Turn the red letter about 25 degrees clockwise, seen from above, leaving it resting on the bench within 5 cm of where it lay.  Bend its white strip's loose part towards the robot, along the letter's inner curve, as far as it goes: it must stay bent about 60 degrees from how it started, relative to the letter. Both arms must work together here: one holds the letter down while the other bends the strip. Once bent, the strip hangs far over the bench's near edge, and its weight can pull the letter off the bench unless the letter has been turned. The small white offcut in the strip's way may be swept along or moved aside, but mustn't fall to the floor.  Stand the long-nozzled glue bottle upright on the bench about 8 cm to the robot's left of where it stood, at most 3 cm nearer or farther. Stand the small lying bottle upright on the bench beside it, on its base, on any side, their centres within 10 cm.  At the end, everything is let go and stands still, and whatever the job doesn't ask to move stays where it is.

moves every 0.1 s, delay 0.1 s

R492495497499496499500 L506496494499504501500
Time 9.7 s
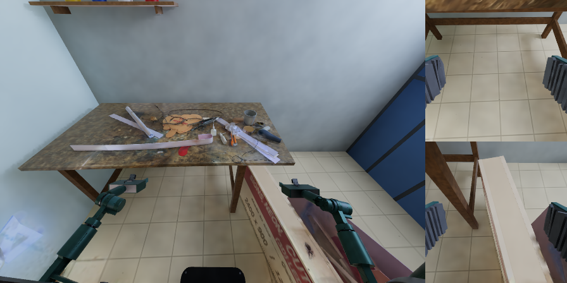C541 R616697375500568573600499500080e619645248 L387692380502566575600499498080e380644253 E500541

R488490492499491498500 L512494486498507501500
R474481486498483496500 L523485476496514503500
R463474480496476495500 L533478467495520504500
R458471477495473494500 L536476462494523504500
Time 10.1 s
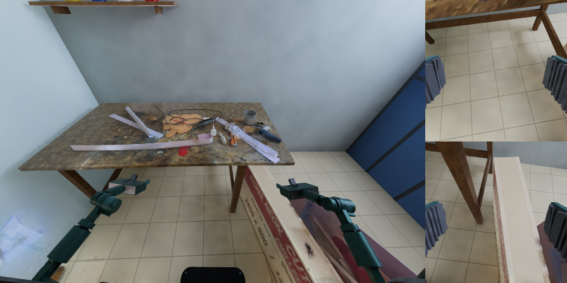C541 R601688368483572567595495530080e629642250 L399683370516570569596504474080e371642252 E500541

R456469476495471493500 L538475460493524505500
R456468477496471493500 L538474461494524505500
R455469476496471494500 L539472461494524505500
R454468476495471494500 L539472461494525505500
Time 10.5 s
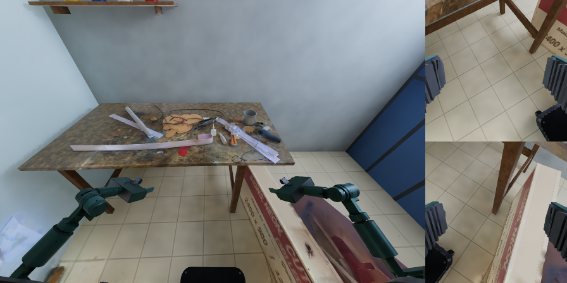C541 R581675357464579549572491569080e640637263 L416671353533578553580507440080e361638257 E500541

R455467477495471494500 L538472462494524504500
R455468476496471493500 L539471461494524504500
R455466478497471493500 L540471461494525505500
R454466478496471494500 L540471462494525505500
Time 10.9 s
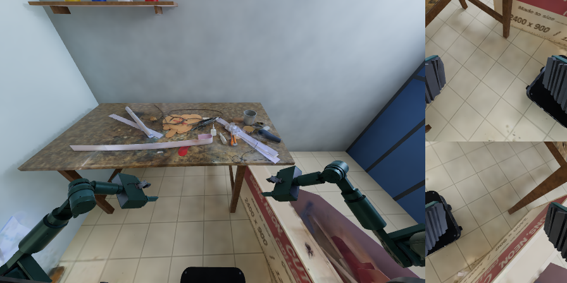C541 R563663347456585528539490592080e639631282 L430660338541584534556506417080e361635271 E500541

R453466478496471494500 L540470463494525505500
R455467478496472494500 L539470464495524505500
R457468480496473495500 L538472465495523504500
R469477485497481497500 L527480475496516502500
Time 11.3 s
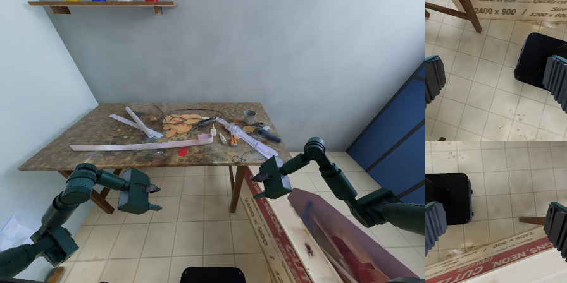C541 R544650337457590502497496600080e626623302 L445648323542590512523502403080e371631290 E500541

R479484491499488498500 L519487483497511501500e528497516
R491493496500494499500 L510495490498505500500e518501505
R499499498 L504499496
L501501497
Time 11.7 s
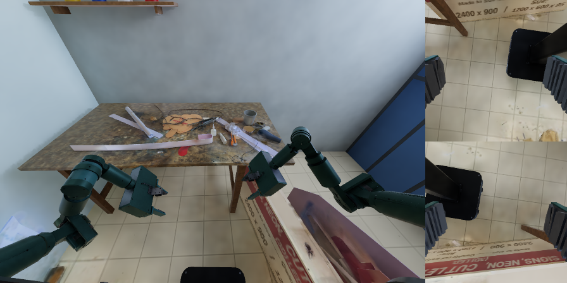C541 R538645335458591497485497599080e618619310 L450644319542591506514500401080e380630297 E500541

L501501497
L501501498
hold
B505501500
B509503500
B514505500
B517506500
B518506500
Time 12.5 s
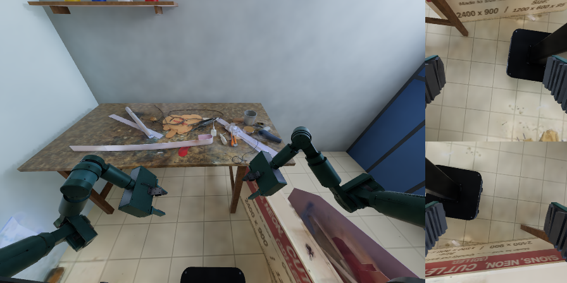C541 R538646336458591497485497599080e618619311 L450644320542590506514500401080e379630298 E500541

B518506500
B518506500
B518506500
B518506500
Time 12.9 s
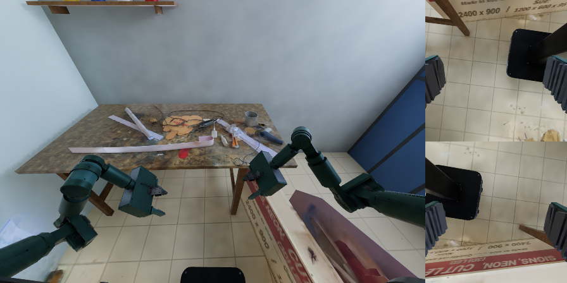C541 R538645335458591497485497599080e618618310 L450643319542590506514500401080e379629297 E500541

B518507500
B518507500
B518507500
B518506500
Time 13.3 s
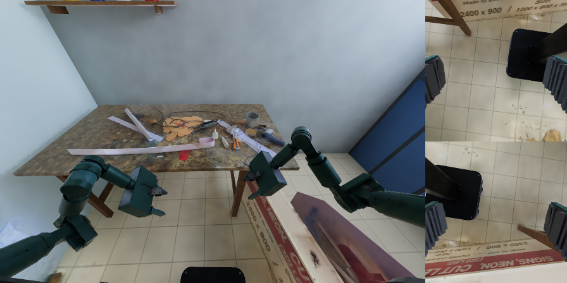C541 R538644335458591497485497599080e618617310 L450643318542590506514500401080e379628296 E500541

B518506500
B518506500
B518506500
B518507500
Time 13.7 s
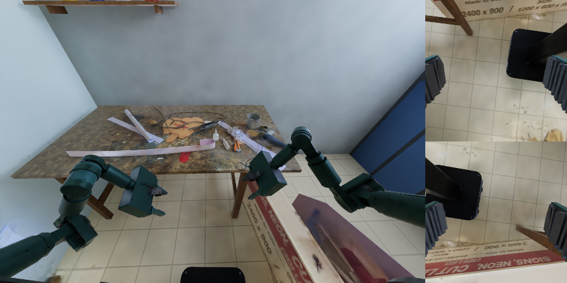C541 R539647336458591497485497599080e618620310 L450646319542590506514500401080e380631297 E500541

B518507500
B518507500
B518506500
B518506500
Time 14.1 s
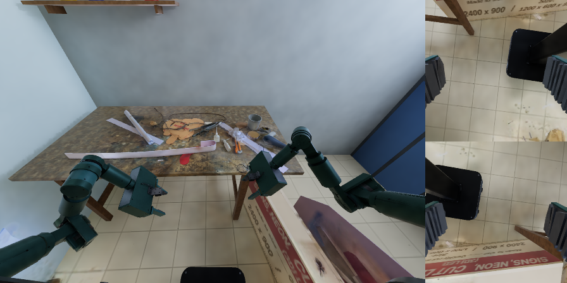C541 R536647335458591497485497599080e615620310 L448646319542590506514500401080e377631296 E500541

B518506500
B518506500
B518506500
B518506500
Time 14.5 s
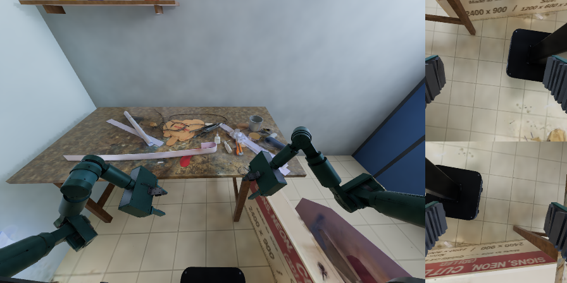C541 R540646336458591497485497599080e620619311 L452645319542590506514500401080e382630297 E500541

B518506500
B518507500
B518507500
B518507500
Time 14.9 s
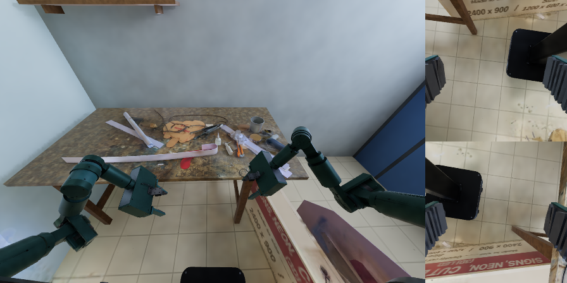C541 R537648336458591497485497599080e616621310 L449647320542590506514500401080e378632298 E500541

B518506500
B518506500
B518506500
B518506500
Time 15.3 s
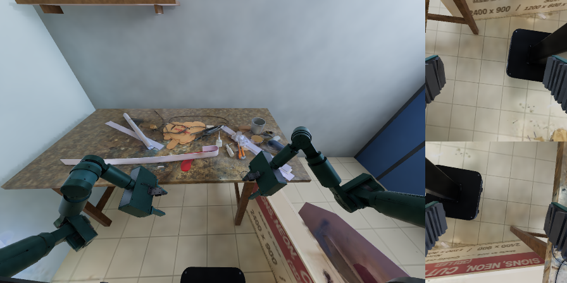C541 R539646336458591496484497599080e618619312 L450644319542590506515500401080e380630296 E500541

B518507500
B518507500
B518507500
B518506500
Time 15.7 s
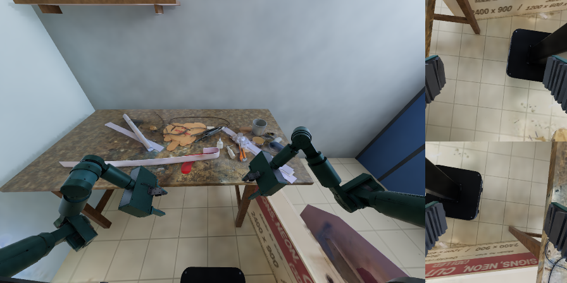C541 R538648337458591497486497599080e617621312 L450646321542590506513500401080e379632299 E500541

B518506500
B518506500
B518506500
B518506500
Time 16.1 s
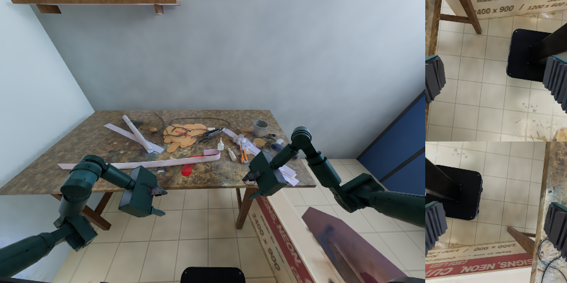C542 R538649334458591497486497599080e618622308 L450647318542590506513500401080e379633296 E500541

B519506500
B519507500
B519507500
B518507500
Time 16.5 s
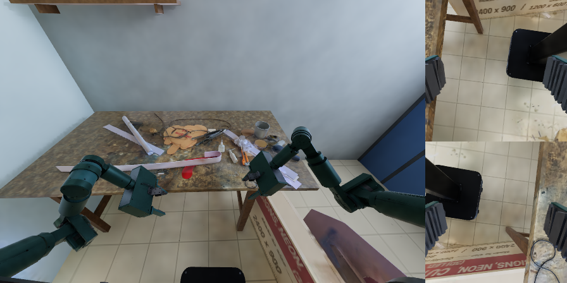C541 R538644332458591497485497599080e617617307 L449643316542590506514500401080e379628293 E500541

B518506500
B518506500
B518506500
B518506500
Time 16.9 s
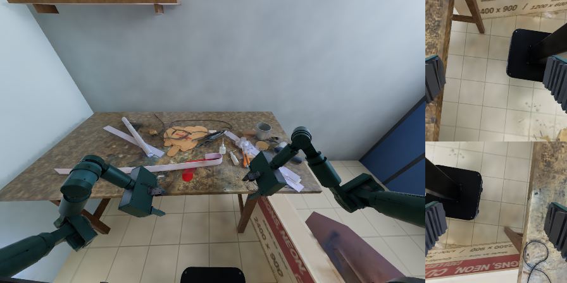C541 R534646340458591497487497599080e613619314 L446644325542590505512500401080e375630304 E500541

B518507500
B518507500
B518507500
B518506500
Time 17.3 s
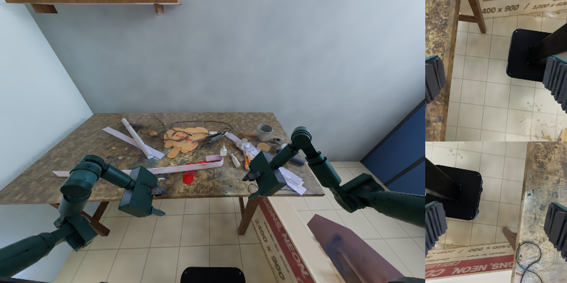C541 R539647332458591497485497599080e618620307 L451645316542590506514500401080e380631293 E500541

B518506500
B518506500
B518506500
B518506500
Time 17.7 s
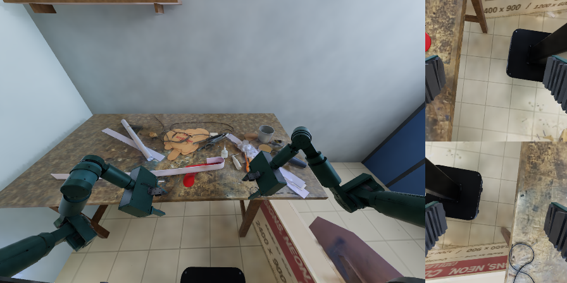C541 R539644336458591497485497599080e618617311 L451643320542590506514500401080e380629298 E500541

B518506500
B518507500
B518507500
B518507500
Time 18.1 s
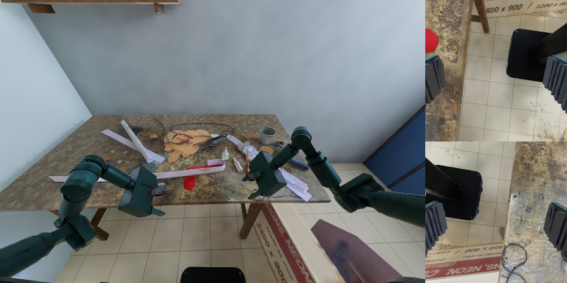C541 R538646336458591497487497599080e617619309 L449645321542590505512500401080e378630300 E500541

B518506500
B518506500
B518506500
B518506500
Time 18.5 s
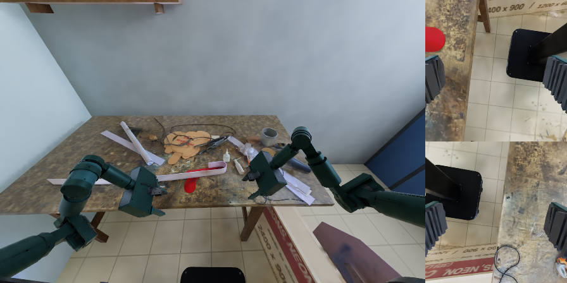C541 R536647335458591497486497599080e616620309 L448646319542590506513500401080e377631297 E500541

B518506500
B518506500
B518507500
B518507500
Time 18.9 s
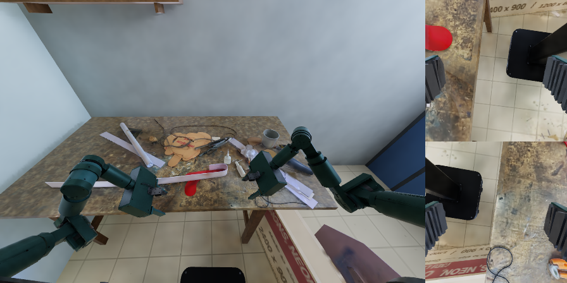C541 R537648333458591497485497599080e616620307 L449646317542590506514500401080e378632295 E500541

B518507500
B518506500
B518506500
B518506500
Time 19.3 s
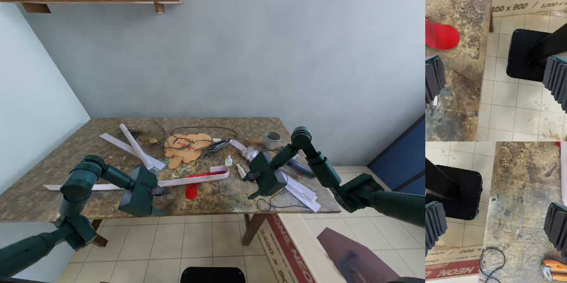C541 R535650333458591497487497599080e614623306 L447649318542590505512500401080e376635297 E500541

B518506500
B518506500
B518507500
B518507500
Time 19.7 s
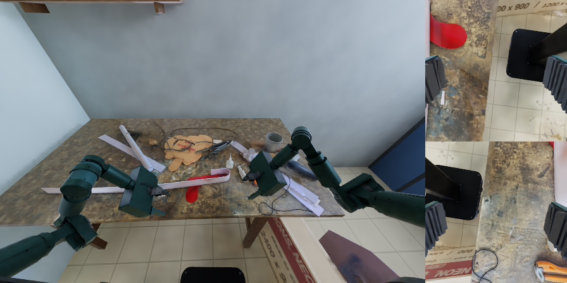C541 R539648336458591497485497599080e618620311 L451646319542590506514500401080e380632296 E500541

B518507500
B518506500
B518506500
B518506500
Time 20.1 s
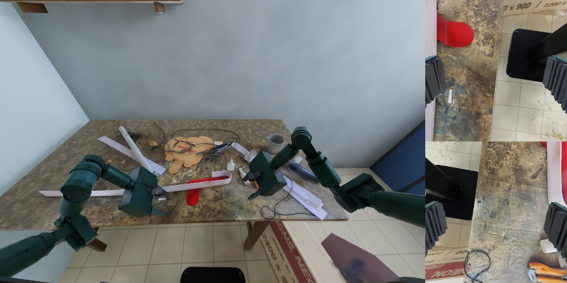C541 R536647338458591497485497599080e615620313 L448646321542590506514500401080e377631299 E500541

B518506500
B518506500
B518506500
B518507500
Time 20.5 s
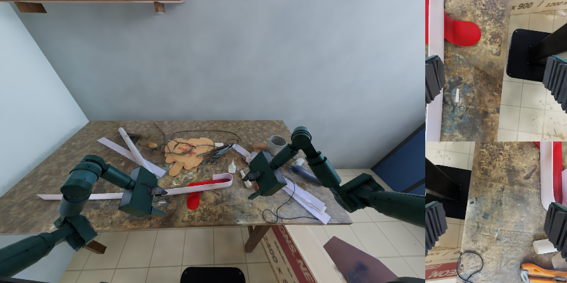C542 R538645334458591496483497599080e617618310 L450643316542590507516500401080e379629293 E500541

B518507500
B518507500
B518506500
B518506500
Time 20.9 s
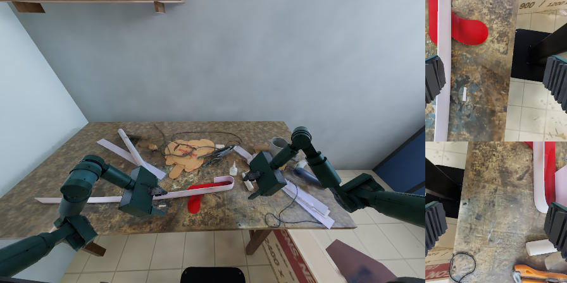C541 R535645335458591497485497599080e614618309 L446643319542590506514500401080e376629296 E500541

B518506500
B518506500
B518507500
B518507500
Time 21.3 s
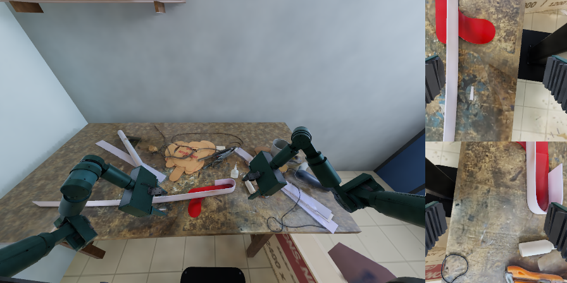C542 R539646336458591496485497599080e619619311 L451645319542590506514500401080e380630296 E500541

B518507500
B518506500
B518506500
B518506500
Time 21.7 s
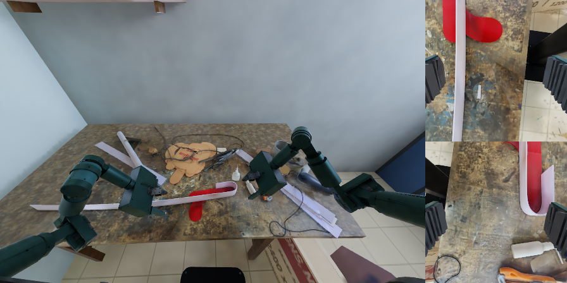C541 R539645337458591497485497599080e619618312 L451644321542590506514500401080e381630298 E500541

B518506500
B518506500
B518506500
B518507500
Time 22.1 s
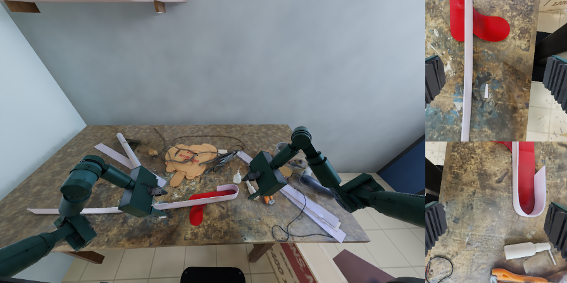C542 R541650332458591496485497599080e620623307 L453649315542590506514500401080e382634293 E500541

B518507500
B519507500
B519506500
B519506500
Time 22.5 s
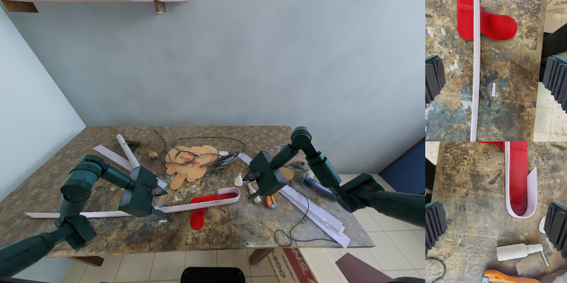C541 R537646337458591496484497599080e617619313 L449645320542590506515500401080e378630297 E500541

B518506500
B518506500
B518506500
B518506500
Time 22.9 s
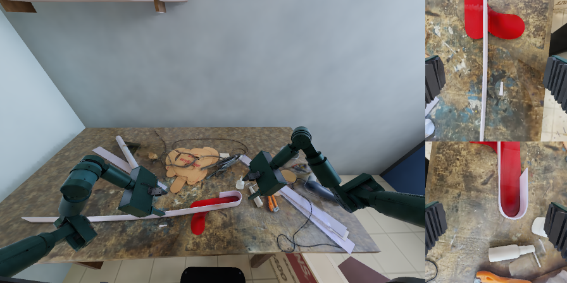C541 R539647336458591496484497599080e619620312 L451646319542590506515500401080e381632296 E500541

B518507500
B518507500
B518507500
B513505500
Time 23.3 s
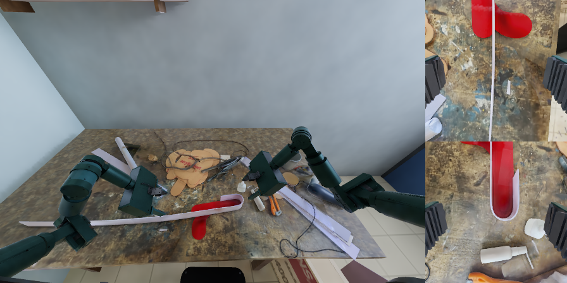C541 R539646335458591497485497599080e618619309 L450645318542590506514500401080e380630296 E500541

B508503500
hold
hold
hold
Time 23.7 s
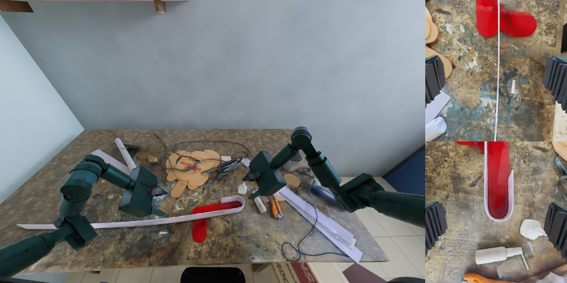C541 R539647334458591497485497599080e618620308 L451646317542590506514500401080e380631295 E500541

hold
R497507499500500500460 L502507500500500501460
R494515497500500500460 L505515500500500501460
R488530492499500499460 L509530499500500500460
R483542489499500499470 L512542499500500500470
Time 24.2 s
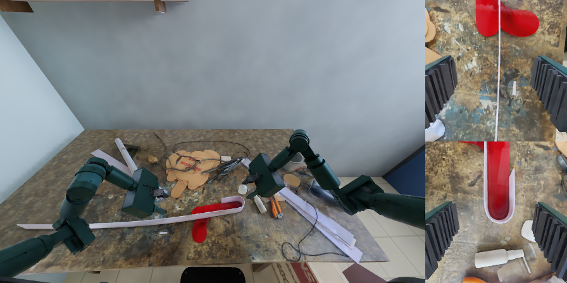C541 R537654332459591497486497599048e618623304 L453652318542590506514500401049e379633291 E500541

R481547488500500500481 L512548498499500501482
R481549488500500500492 L513550499500500500493
R484542490 L513542500e502511474
R485537491 L511538499e505509479
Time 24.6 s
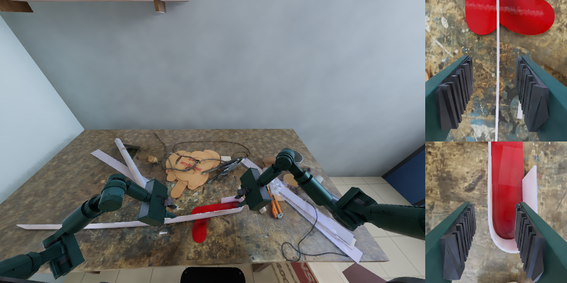C541 R529673328459591496485497599031e615630296 L458672317541591506513500401033e377638281 E500541

R488530495 L511530499
R491524498 L509525500
R492522499 L508522501
R492521499 L508521501
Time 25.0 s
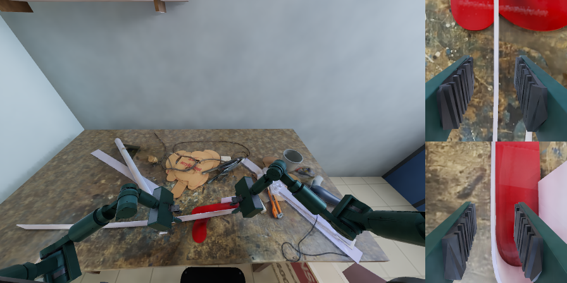C541 R525685327459591497486497599030e612633292 L462684318542591506514500401032e379640275 E500541

R494515499 L505515501
R496510499 L503509500
R498505499 L502504500
hold
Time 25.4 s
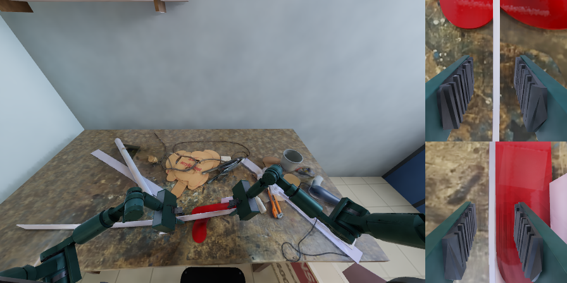C541 R523689327459591497486497599030e610634290 L464688318542591506514500401032e379641274 E500541

hold
hold
R500500500500500500469 L500500500500500500480
R500500500500500500469 L500500500500500500480
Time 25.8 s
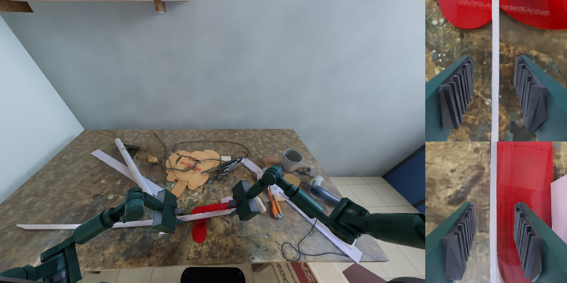C541 R523689327459591497486497599021e610634290 L464688318542591506514500401024e379641274 E500541

R500500500500500500479 L500500500500500500488
R500500501500500500490
hold
hold
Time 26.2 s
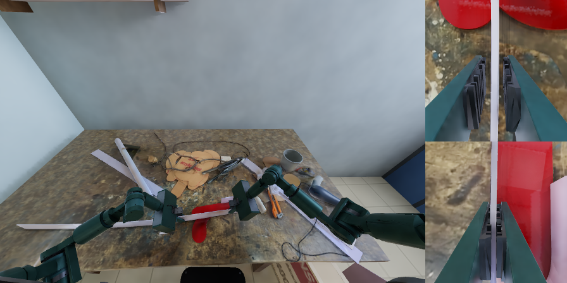C541 R523689327459591497485497599004e610635289 L464688318542591506514500401014e380641274 E500541

hold
R500500499500502500496
R500500499500503500496 L500500500
R500501499500506500496 L501500501499499500500
R500501498500509500497 L502500501
R500501497499511500497 L502500502
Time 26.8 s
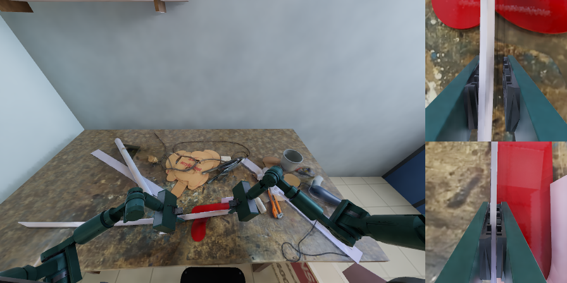C541 R522689326458591500492496600004e610636287 L464689318542591506514500401014e380641274 E500541

R499501497499512500496 L501500502500498500500
R499501497500512500496 L500500502
R500500497500511500496
R500500497500511500496 L500500502500499500500
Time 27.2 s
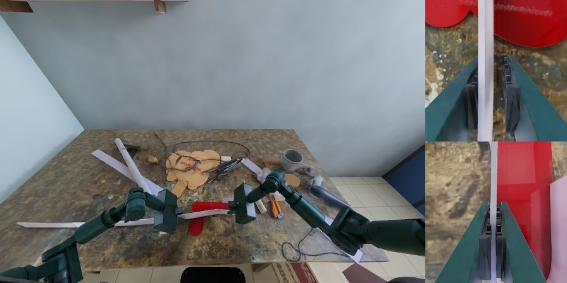C541 R521689325458591506508497600004e609638282 L464688319542591506515500401014e380641274 E500541

R499501496500512500496 L499500503500498500500
R499501496499512500496 L500500503
R499500496499511500496 L500500503499499500500
R499500497500510500496 L500500503
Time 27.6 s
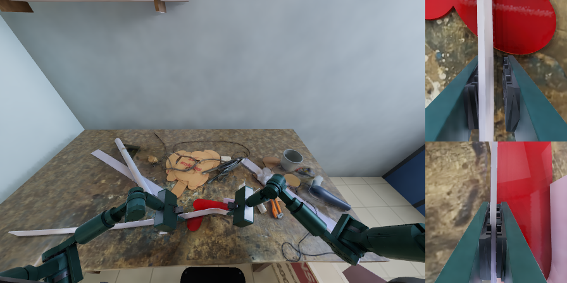C541 R521689324460591513523497597004e607640277 L464689320541591507517500401014e381641274 E500541

R499500498500508500496 L500500503500499500500
R500500499499505500496
hold
hold
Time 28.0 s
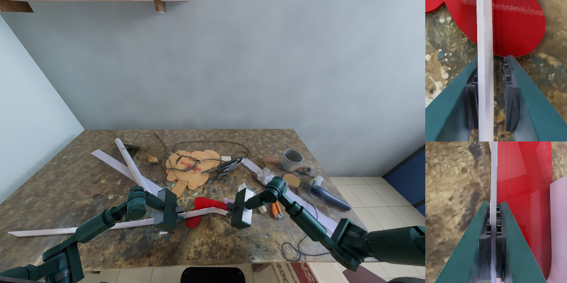C541 R520689324461591515528497596004e605641275 L464689320541591507517500402014e381641274 E500541

hold
hold
hold
L500500498500498500500
L501500496500496500500
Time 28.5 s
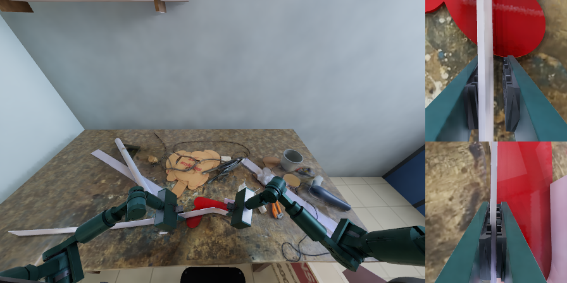C541 R520689324461591515528497596004e605641275 L465688320542591508520500402014e381641273 E500541

L502499493500494500500
L502500490500492501500
L503501489500491500500
L504500489501490500500
